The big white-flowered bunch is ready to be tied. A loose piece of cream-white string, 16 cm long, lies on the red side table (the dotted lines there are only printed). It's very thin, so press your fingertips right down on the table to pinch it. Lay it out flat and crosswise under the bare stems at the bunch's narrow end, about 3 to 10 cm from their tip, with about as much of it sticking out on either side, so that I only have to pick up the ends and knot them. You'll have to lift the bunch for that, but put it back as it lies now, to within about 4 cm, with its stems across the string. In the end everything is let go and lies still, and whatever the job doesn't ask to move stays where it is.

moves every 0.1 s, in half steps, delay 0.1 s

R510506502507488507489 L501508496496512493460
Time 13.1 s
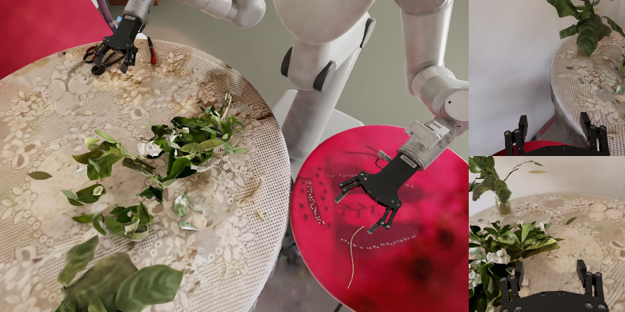C560 R411643398463526411408501538071e493670489 L543645298426529440437501578071e618666399

R521512502515476516489 L502518490489524486460
R520518506518472519493 L506524486487526481460
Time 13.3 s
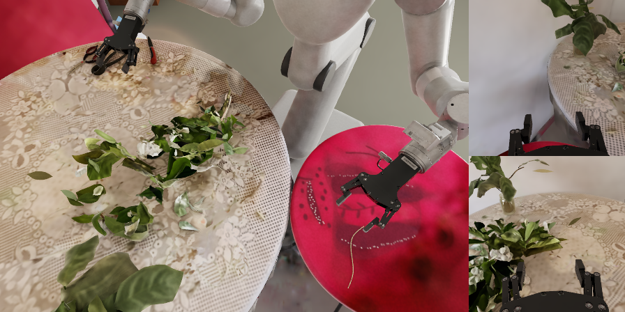C560 R414643398470528409405495530062e490669492 L542646297422530445445508583040e621664397

R521518504518470519500 L506528489489526480473
R523520506520472517500 L506526489487526481485
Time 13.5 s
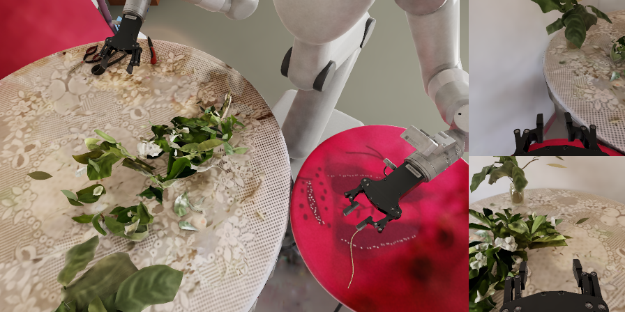C560 R416645398478532408403487519061e486666498 L543649296419533452454515588018e626661393

R523518506521472519500 L504524487489526483494
R521518504520470520500 L503522486489526483500
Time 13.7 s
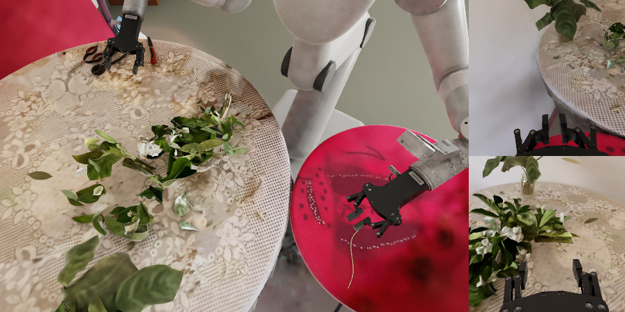C560 R419646398485537408402479507061e481664502 L543652295416536459464522591013e630657388

R521518504518470519500 L503522486487526481500
R521518504518472519500e449448553 L504522487487526481500
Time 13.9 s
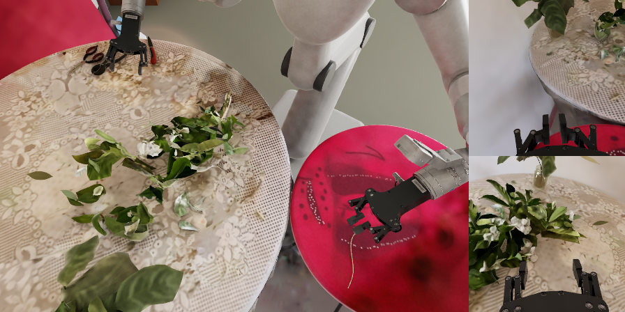C560 R421648399493542410404473495061e476660506 L543654294415540465475528593013e632653384

R521518504518472519500e446438556 L504520487487526481500
R523524509521472519500 L504520484489526483500
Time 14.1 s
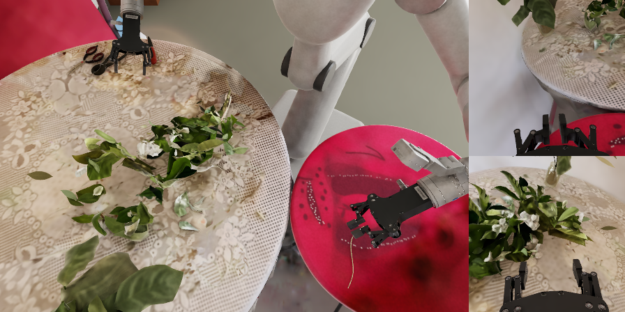C560 R423649399499547412407466483061e471655511 L544656293415544472487534593013e634650379

R524520507521470519500 L504520484489526483500
R523518506518470519500e447434532 L504520484487526481500e515444449
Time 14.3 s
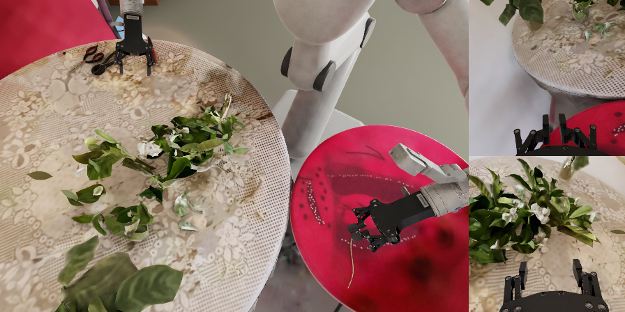C560 R426652400505554416412463471061e466649514 L544659292415549479498538593013e635645374

R521514504517472520500e446424533 L503520486487528481500e515440449
R523522509520472520500 L507522485487526481500
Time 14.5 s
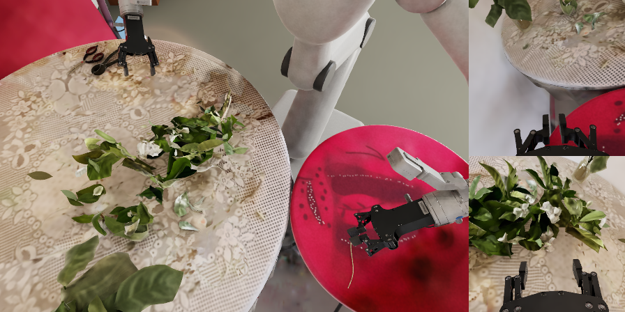C560 R429652400510558419419458460061e462643517 L544661291417553485511542590013e635640369

R524520507518470519500 L504518487487526484500
R523516506517470520500e456428512 L503518486487526484500e488460456
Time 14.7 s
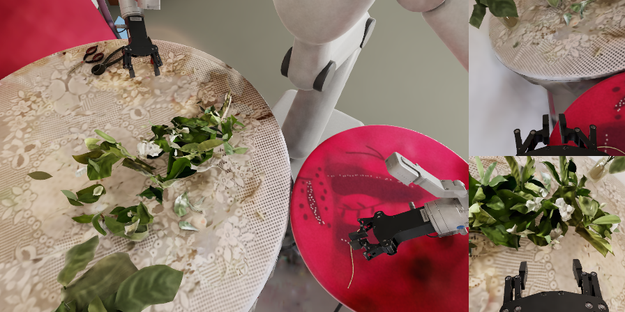C560 R432655401515564425427456448061e457636518 L545663290419558491523545586013e634636364

R523514506514470520500e455416514 L502516484487526481500e485458456
R525522512517468520500 L506518483487526481500
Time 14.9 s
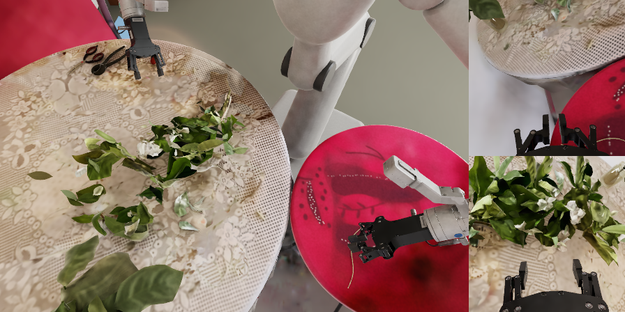C560 R434656401518568429436453439061e453629519 L545666289423563496534547582013e632633360

R527522510517468520500 L502516484487528484500
R527516507514470520500 L500516486487526484500e468476464
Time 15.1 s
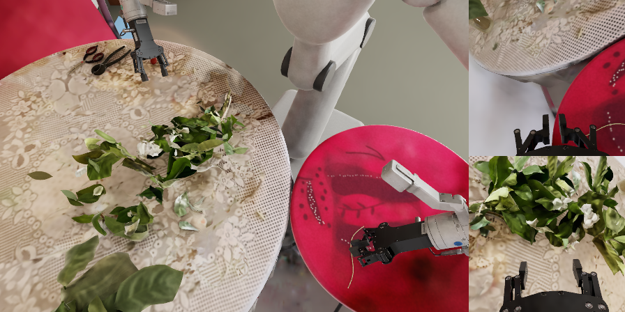C560 R437658402521574436447453429061e450623519 L546668287427568502546548575013e629631356

R527512507513470519500e465406493 L497514486487526484500e471470464
R530514507513468519500e463384488 L504516484486526483500
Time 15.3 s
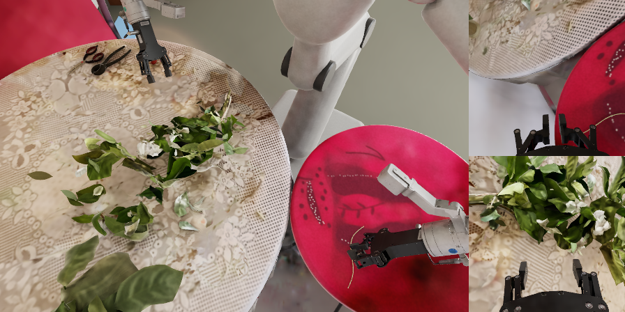C560 R441659402524577441458453422061e446615518 L546670286432573505556548568013e626629353

R527520513515466521500 L500516486487526484500
R525512509512466521500 L500516486489526483500e472452466
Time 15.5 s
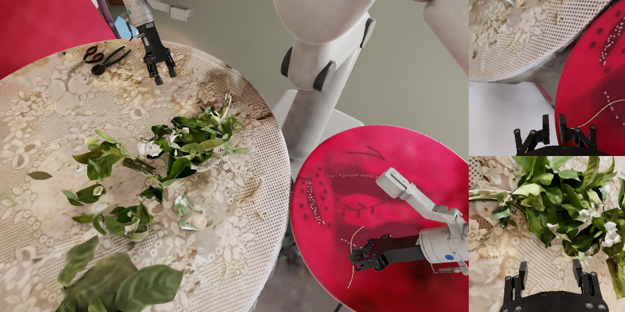C560 R444664405525583450472457414061e444609517 L546673285437577508565547559013e623625349

R524496496504468521500 L503516486489528483500
R535498490501468516500e490532473 L506514483486528483500
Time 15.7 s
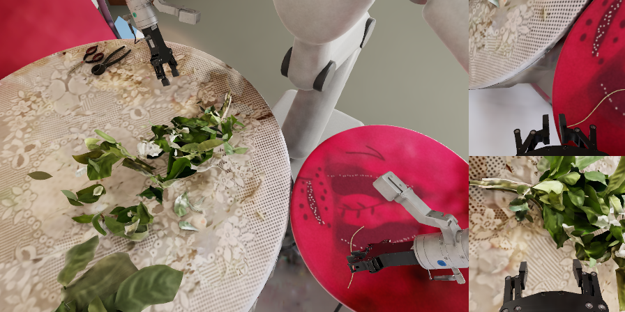C560 R446664405524586456486458410061e442612514 L547675284443581511574545550013e619621346

R538508499506466514500 L502516484486526483500
R535506502505466517500 L500518486487526484500
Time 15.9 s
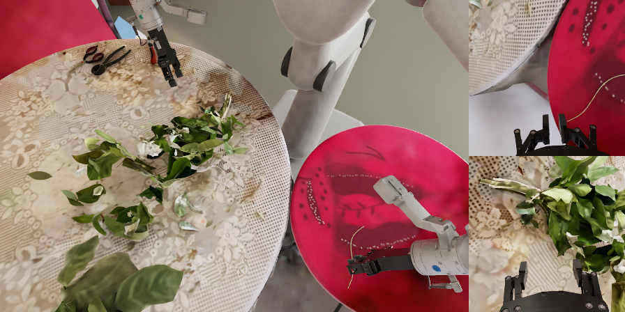C560 R449666406524589462499461408061e442615511 L548677282449585513581542540013e615618343

R540508500504466516500e489514474 L502520487489526483500
R541512502504464516500e488500476 L503520486487526481500
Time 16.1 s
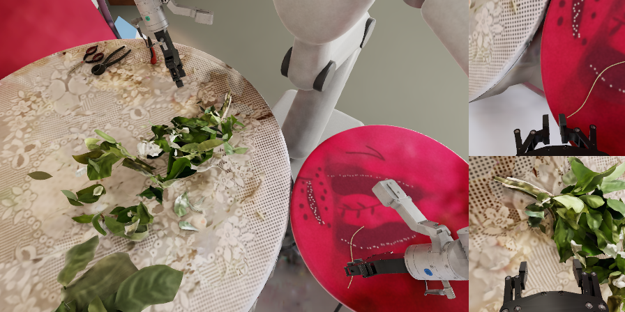C560 R454668407523591467513463408061e440617509 L548679281456589514587539530013e611616341

R537510503504464516500 L502518487486528483500
R537510503504464516500 L500518489487528484500
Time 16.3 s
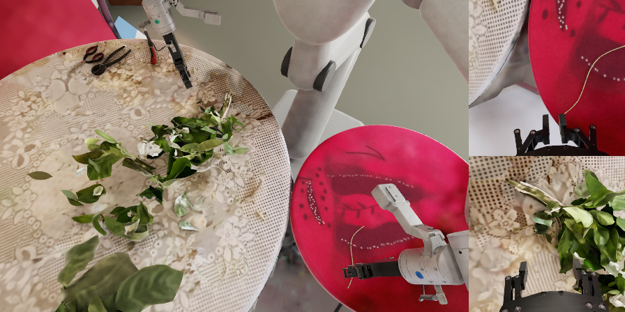C560 R458669408522593472527466410061e439616506 L549681280464592513592534518013e607615340

R537510503504466516500 L499520490489526483500
R537508503503466517500 L500520489489526483500e462480490
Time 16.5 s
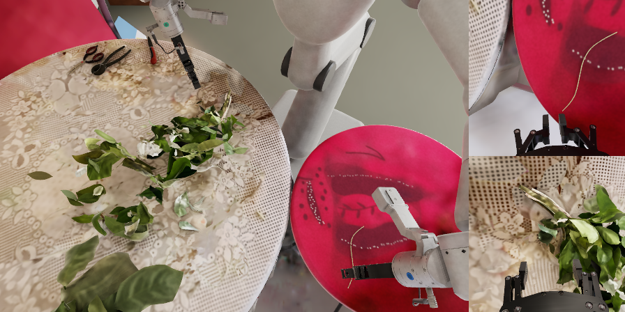C560 R462671409521595477539470413061e437615504 L549684279471595512596528508013e602614339

R535508505504464518500 L499520490487528484500e463478491
R537510503505464517500 L507520487486528480500
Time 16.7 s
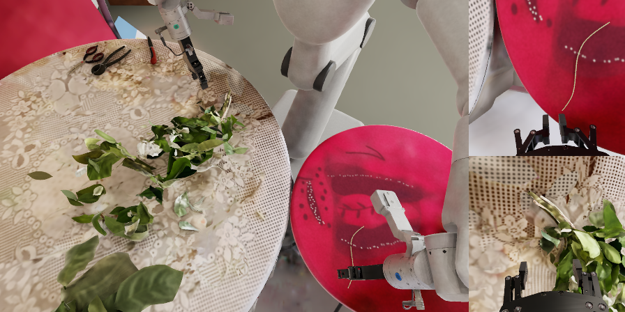C560 R466673410518597481552475418061e436613500 L549686278478597511597523497013e599612338

R534508500503464517500 L502522490489528483500
R535512502503464517500 L500524492489528483500
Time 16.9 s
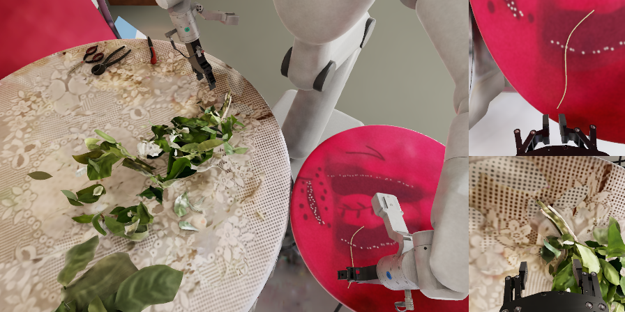C560 R469675411514598485563480425061e434610496 L548689277483598507598518487013e596609337

R537518503504464516500 L511522489489530480500
R537526503504464516500 L511520486490530479500e436450498
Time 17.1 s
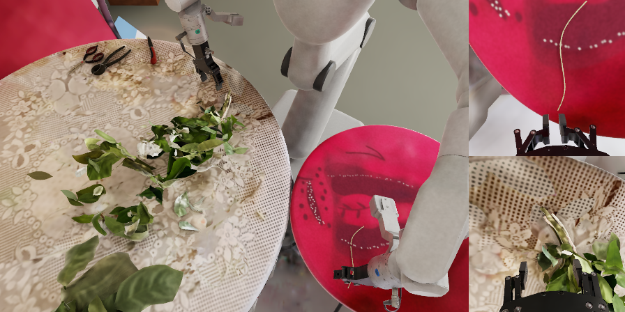C560 R473677411510599488573485434061e433609492 L548692277489599505596511476013e591603337

R535530505504466516500 L514518486489526477500e448476501
R527520505503478509500 L513508487490518484500
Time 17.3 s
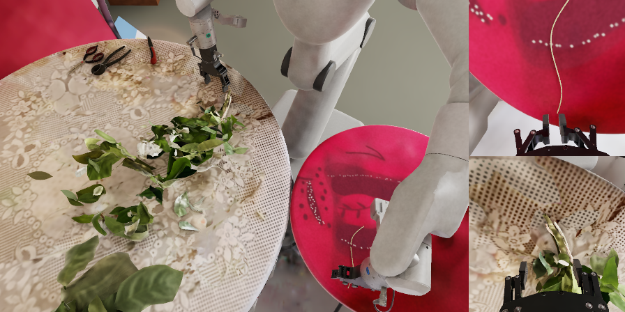C560 R476681412505599491581490443061e432609487 L550694275499600500594501466013e587600337

R517518503503486506500 L497504500
R511524503501488504500e496484473
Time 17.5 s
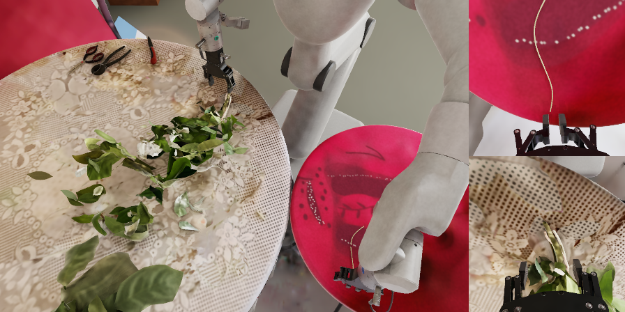C560 R478682412504600492584493447061e431608484 L550694274499600500593500463013e586600337

R513524502503490503500e495480474
R504516499501494504500
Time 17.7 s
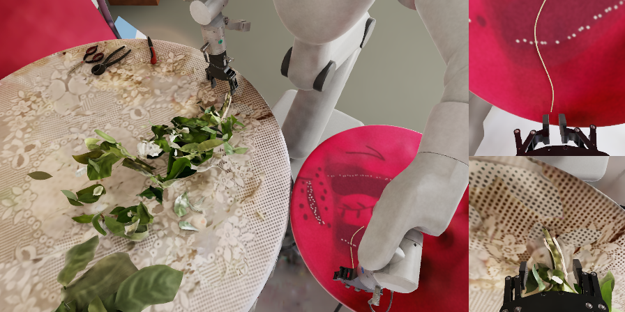C560 R479685413503600493586494450061e431607482 L550694274499600500593500463013e586600337

R506512497500494503500
R507512501
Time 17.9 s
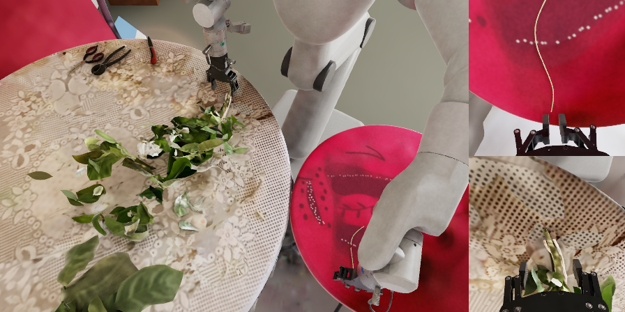C560 R479686412502600493587495451061e431607480 L550694275499600500593500463013e586600337

R508514503501494501500e497476480
R508516503501494501500e496468476
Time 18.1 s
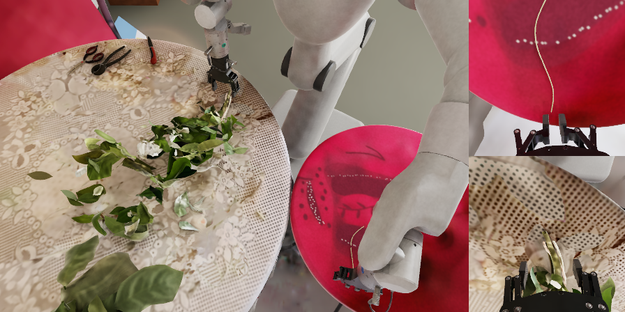C560 R481689413503600494588495453061e430605479 L550694275499600500593501463013e586600337

R499508496500494506500
R500504497
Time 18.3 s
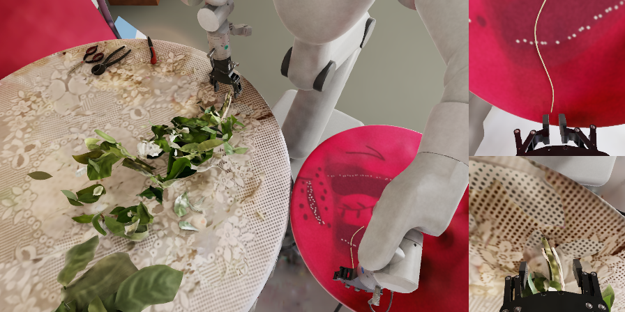C560 R481689413501600494589496454061e430603477 L550694275499600500593501463013e586600337

hold
Re499486496
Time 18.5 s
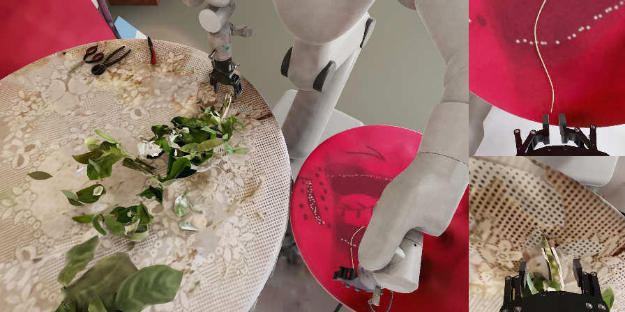C560 R481689413501600494589497455061e430603476 L550694275499600500593501463013e586600337

Re500486497
hold
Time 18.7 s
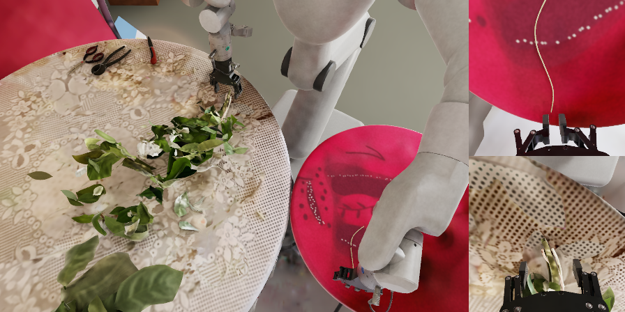C560 R481689413500600494589497455061e430602476 L550694275499600500593501463013e586600337

hold
hold
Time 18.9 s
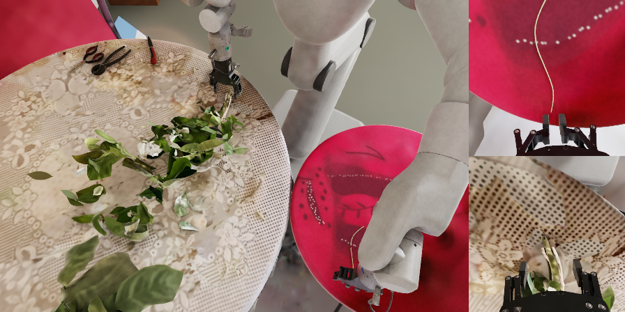C560 R481690413500600494589497455061e430602475 L550694275499600500593501463013e586600337

R500506500 L503506503
R499510501 L503510506501502499500
R499512501 L503510509
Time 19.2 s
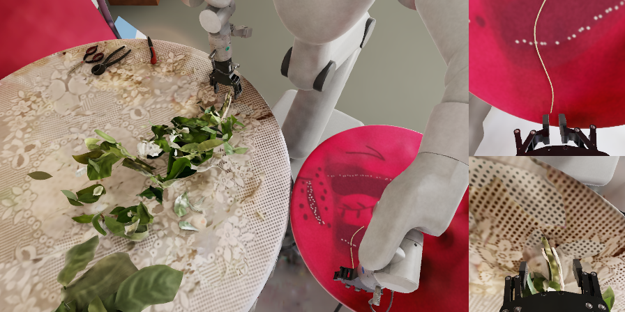C560 R481690413500600494589497455061e430602475 L551695275500600500593500463013e586600337

R500514503e499480490 L500510508
R501516501e500476486 L501510510500504500500
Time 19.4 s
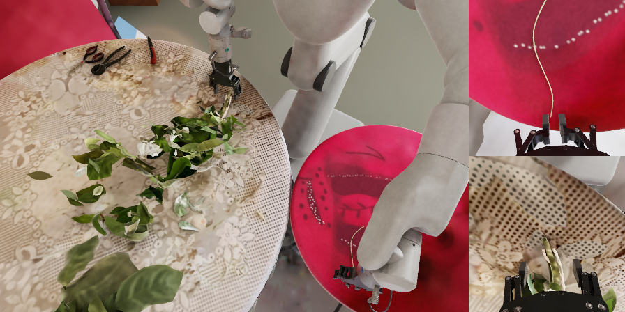C560 R481692413501600494589496455061e430601474 L551696276500600500593500463013e586600337

R494510497 L503510509
R496510499 L501508507
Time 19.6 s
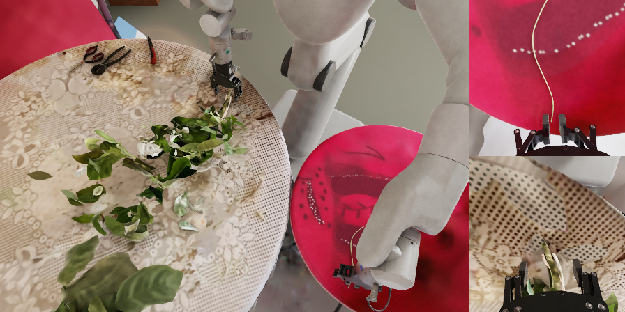C560 R481693413500600494589497455061e430600473 L551698277500600501592500461013e587600337

R497512500 L503508506499502499500
R499514501e500486492 L503508506
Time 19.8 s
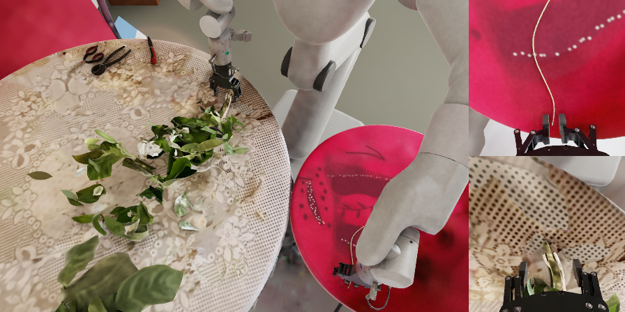C560 R480694413500600494589497455061e430600473 L551699278500600500592500461013e588600337

R501514501e500482489 L501506504
R496510499 L501504501
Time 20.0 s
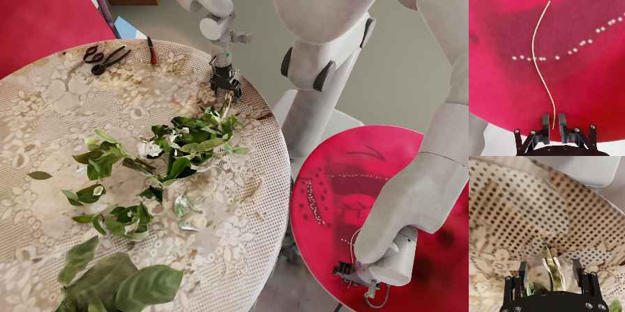C560 R481696413501600494589497455061e430599472 L551699278500600500592500460013e588600337

R497510500 L500504500
R499512501 L500504500
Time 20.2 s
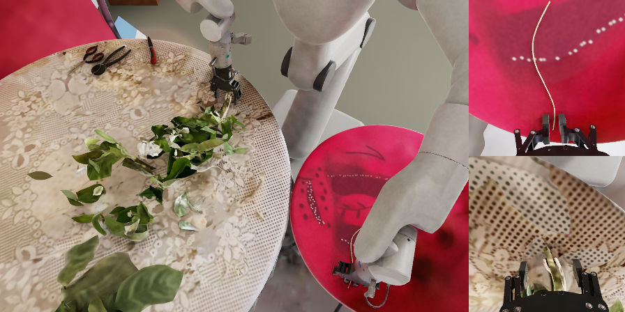C560 R480696413500600494589497455061e430599471 L551699278500600500592500461013e588601337

R499516501 L500506500
R499514501500502497500e500490492 L500506500
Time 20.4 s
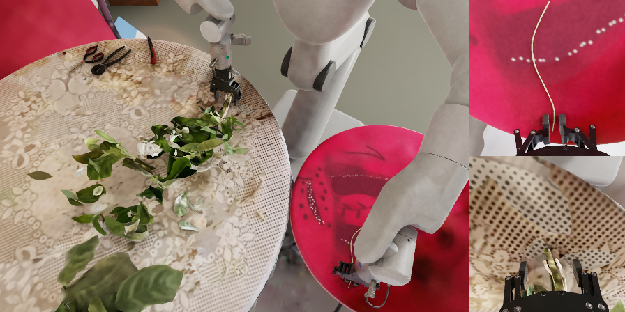C560 R480698412500600494589497455061e430599471 L552700278500600500592500461013e588601337

R500508503e500486492 L500506500
L499506499
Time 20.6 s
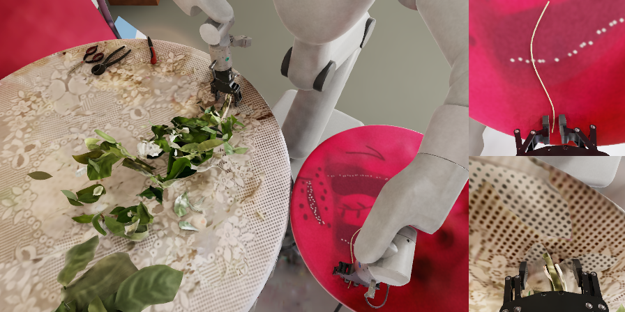C560 R480699413502600494589496454061e430598470 L552701278501600500592500461013e588601337

L497508500
L500500500
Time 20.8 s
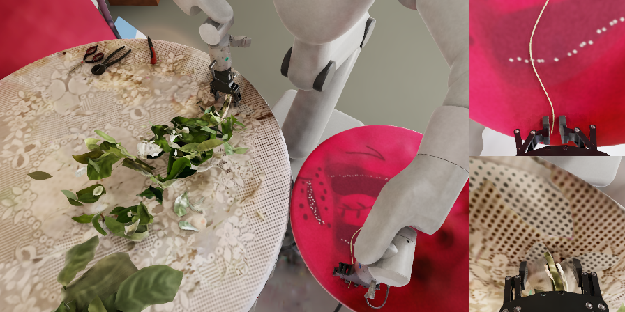C560 R480699413501600494589496454061e430597470 L552701277500600500592500461012e588601337

L500500500
hold
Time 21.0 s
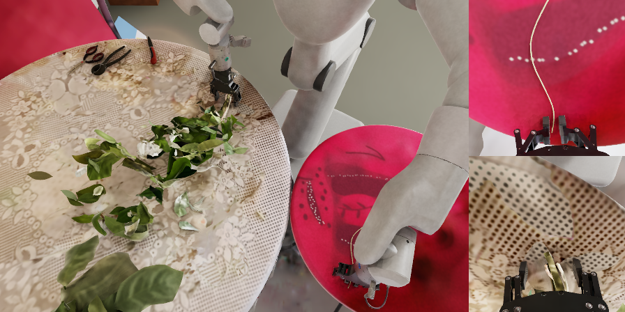C560 R480699413501600494589496454061e430597470 L552701277500600500592500461012e588602337

hold
hold
